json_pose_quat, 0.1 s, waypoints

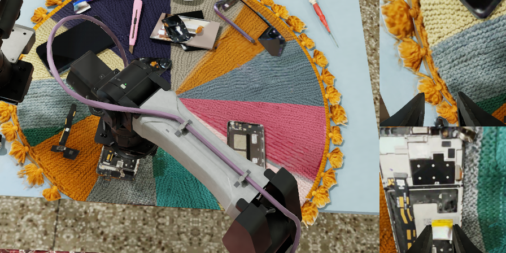R 322 -32 32, 11 -7 -99, -27 -96 4, 18. L 411 179 63, 18 -5 -98, -29 -96 -1, 29. Camera -1 -1 861, 39 -15 -91, -6 -99 14
{"right": {"position": [0.322, -0.032, 0.032], "rotation": [0.028, 0.989, -0.134, 0.060], "gripper": 0.018}, "left": {"position": [0.411, 0.179, 0.063], "rotation": [0.010, 0.985, -0.144, 0.092], "gripper": 0.029}}

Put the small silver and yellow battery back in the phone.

{"right": {"position": [0.323, -0.030, 0.041], "rotation": [0.017, 0.988, -0.139, 0.070], "gripper": 0.014}, "left": {"rotation": [0.011, 0.985, -0.143, 0.095], "gripper": 0.028}}
